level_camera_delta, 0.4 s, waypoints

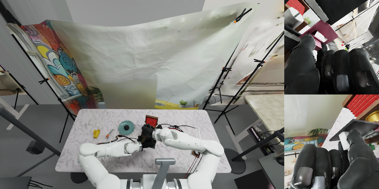R 52 963 521, 13 86 50, 97 -1 -24, 14, tips 25 -142 204, 33 -148 187, 12 -122 113, 25 -126 115, 25 -115 98. L 98 1078 514, 23 25 94, 97 -1 -23, 19, tips -10 152 188, 0 168 191, -9 130 109, -4 127 98, 8 126 85. Camera 1320, 0 73 69, 100 -1 0

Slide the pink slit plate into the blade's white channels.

R500500501500501499486t500500500r500500500l500500500 L496500502500500500481t500500500i500500500
